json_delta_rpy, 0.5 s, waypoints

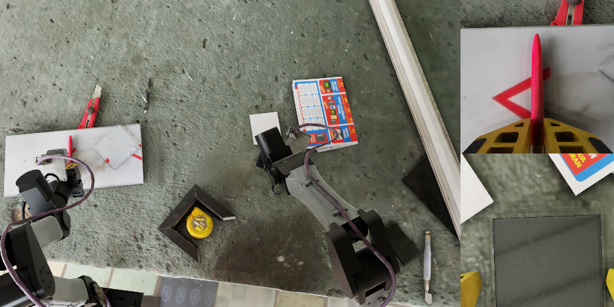R 408 -116 18, 41 -14 -90, -31 -95 1, 94. L 324 458 24, 79 17 -59, 21 -98 0, 9. Camera 59 -7 1053, 33 4 -94, 13 -99 0

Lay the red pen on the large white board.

{"right": {"position": {"x": -2.3, "y": -3.1, "z": -5.0}, "rotation": {"roll": -0.3, "pitch": 0.4, "yaw": 0.6}, "grip": 1.00}, "left": {"position": {"x": -0.1, "y": -0.1, "z": 0.0}, "grip": 0.00}}
